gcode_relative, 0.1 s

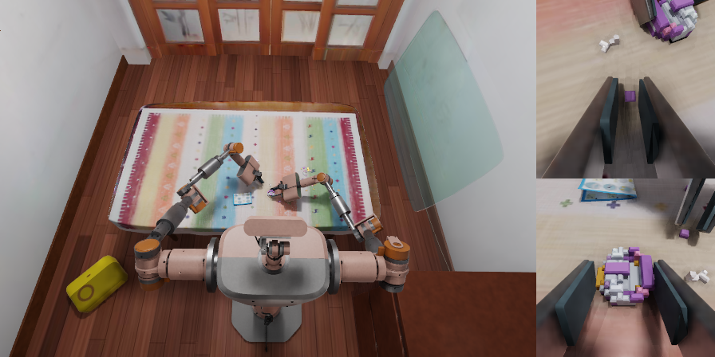R 485 -17 18, -4 82 -57, 100 5 0, 39. L 545 51 21, -24 -56 -79, -94 35 4, 13. Camera -184 26 1425, 48 -1 -88, 1 -100 2

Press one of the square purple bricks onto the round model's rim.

T1 G91 G1 X0.0 Y0.0 Z0.0 A0.0 B0.0 C0.0 S32.4
T2 G91 G1 X0.0 Y0.0 Z0.0 A0.4 B-0.2 C-0.1 S14.0
